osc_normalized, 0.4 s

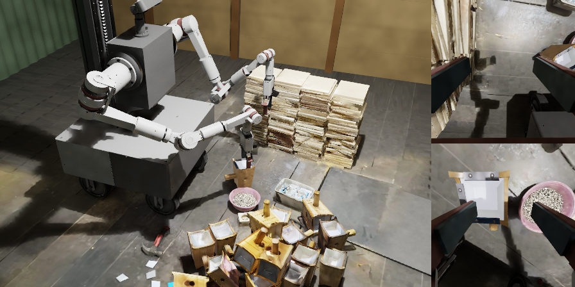R 451 117 179, -1 11 -99, 56 -82 -9, 70. L 478 399 327, 3 0 -100, 0 -100 0, 78. Camera 873 -1470 1412, -28 77 -56, 94 34 0

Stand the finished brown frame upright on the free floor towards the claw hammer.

[0.032, -0.010, -0.111, -0.012, -0.003, 0.000, 0.09, 0.000, 0.000, 0.000, 0.000, 0.000, 0.000, -1.00]
